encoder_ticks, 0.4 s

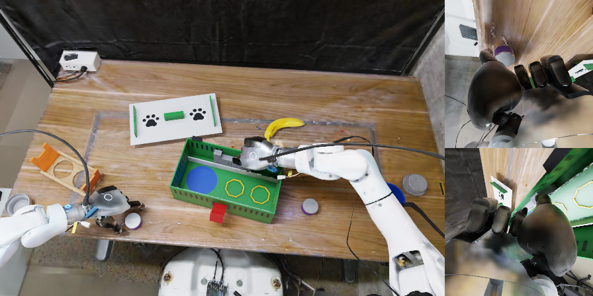R joints -23 -46 -32 -99 -84 56 -5, 548 -71 125, 49 6 -87, -20 -96 -18, 33, tips -29 -140 240, -27 -181 240, -7 -144 142, 13 -146 137, 32 -150 128. L joints 82 65 -7 -98 42 -47 -9, 363 297 33, -8 -15 -99, 86 -51 0, 70, tips -42 129 234, -42 212 235, -12 153 144, 5 159 133, 24 162 123. Camera 111 -8 1038, 46 2 -89, 5 -100 0
1781,1524,1680,924,1094,2690,1994,33,-29,-140,240,-27,-181,240,-7,-144,142,13,-146,137,32,-150,128,2984,2792,1968,938,2526,1516,1940,70,-42,129,234,-42,212,235,-12,153,144,5,159,133,24,162,123

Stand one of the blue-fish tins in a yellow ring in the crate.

1792,1519,1693,911,1126,2703,2024,35,-28,-140,239,-27,-181,240,-7,-144,142,13,-146,137,32,-150,128,2965,2781,1995,954,2547,1512,1955,73,-41,130,234,-42,212,235,-12,153,144,5,159,133,24,162,123
